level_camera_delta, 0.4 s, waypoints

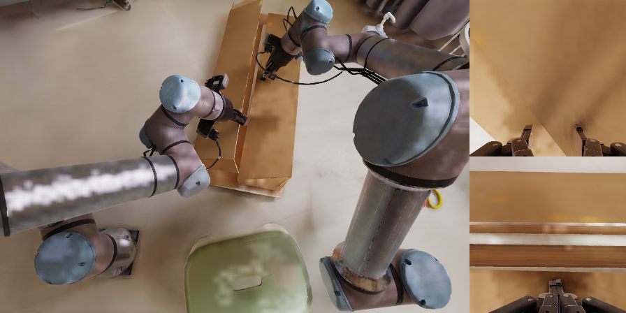R 103 675 599, -41 91 7, 17 1 98, 0. L 3 608 377, 43 83 34, -77 15 62, 50. Camera 756, -2 94 35, 100 2 0

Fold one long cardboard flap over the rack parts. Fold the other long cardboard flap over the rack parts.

R500500500 L516525496508500505499
